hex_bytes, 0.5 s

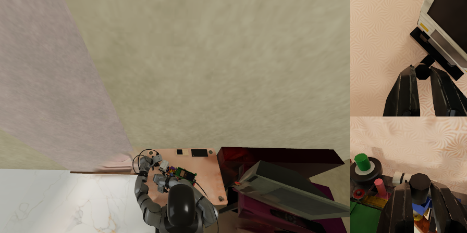R -18 1092 302, 41 88 24, -87 29 41, 18. L -113 1100 414, 46 87 18, 35 1 -94, 13. Camera 1145, 2 77 64, 100 -2 0

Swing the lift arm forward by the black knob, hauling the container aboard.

80C80880F8047F4805A36800800800800800800FFF
